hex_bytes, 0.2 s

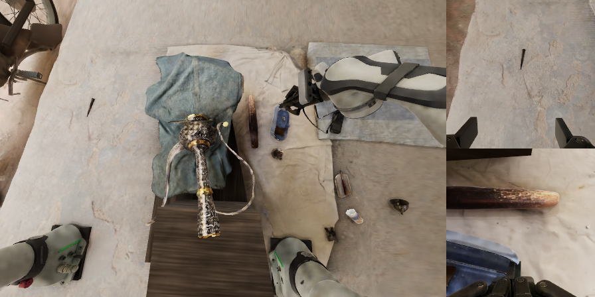R 256 627 330, -54 83 11, 2 -12 99, 2. L -718 294 89, 3 88 47, 100 -1 -4, 88. Camera 685, -2 98 20, 100 2 0

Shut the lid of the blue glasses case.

8137E28197EE9B5786FFA800800800800800800000
